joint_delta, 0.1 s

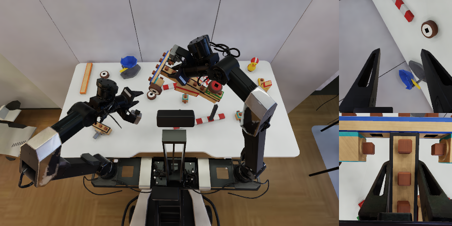R joints 42 114 -126 50 17 -19, 311 16 296, 38 71 -59, 91 -40 10, 31. L joints -31 72 -55 20 -10 104, 242 156 214, 60 -55 -58, -35 48 -81, 48. Camera -173 1 859, 47 3 -88, 3 -100 -2

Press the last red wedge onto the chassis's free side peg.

R546598413502552434469 L623459438668494511501
